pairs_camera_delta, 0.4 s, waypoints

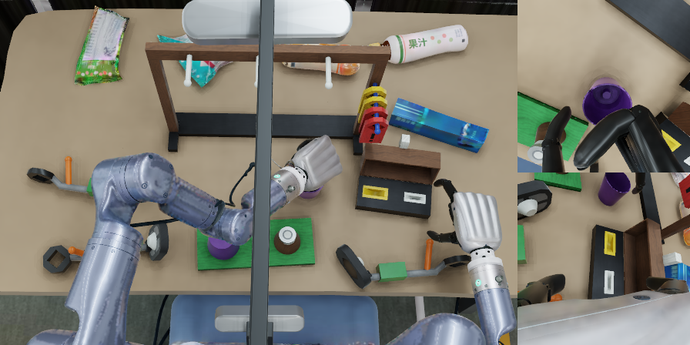R 332 71 1208, -54 -10 84, 9 -99 -5, 84, tips -15 73 148, -24 142 153, -27 73 96, -43 81 86, -57 79 69. L 99 3 1291, 1 38 93, 86 -48 19, 82, tips 27 69 141, 42 139 148, 37 72 86, 53 78 76, 67 77 62. Camera 1278, 0 -38 -93

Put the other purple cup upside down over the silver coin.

R: position x=+0 y=+0 z=+0 rotation rx=-0.1 ry=+0.0 rz=+0.0 grip=+5 thumb thumb_x=+0 thumb_y=+1 thumb_z=+0 index index_x=+0 index_y=-1 index_z=+0 middle middle_x=+0 middle_y=+0 middle_z=+0 | L: position x=+4 y=+1 z=+0 rotation rx=-0.1 ry=+0.3 rz=+0.2 grip=+5 thumb thumb_x=+0 thumb_y=+0 thumb_z=+0 index index_x=+0 index_y=+0 index_z=+0
